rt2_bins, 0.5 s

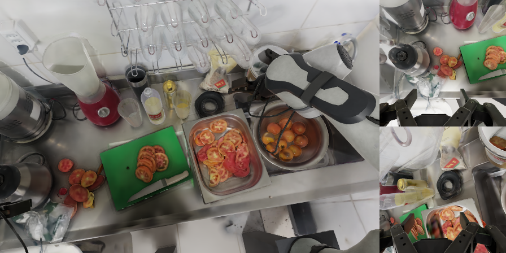R 584 -137 468, 23 48 -84, -18 -83 -53, 88. L 313 551 567, 26 -1 -97, 0 -100 1, 88. Camera 222 97 1207, 35 -5 -94, -16 -99 0

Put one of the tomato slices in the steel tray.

0 97 176 121 89 133 111 0 128 128 128 128 128 128 1
